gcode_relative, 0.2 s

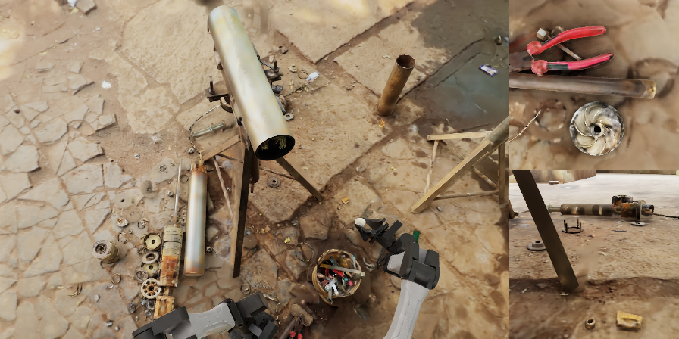R 513 -340 48, 70 71 -7, 71 -70 -1, 38. L 87 85 140, -26 -43 -87, -85 52 0, 74. Camera 39 75 1387, 46 3 -89, 7 -100 1

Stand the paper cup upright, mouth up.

T1 G91 G1 X-0.2 Y0.0 Z-5.8 A0.0 B0.0 C0.0 S35.6
T2 G91 G1 X0.0 Y0.0 Z0.0 A0.0 B0.0 C0.0 S73.6
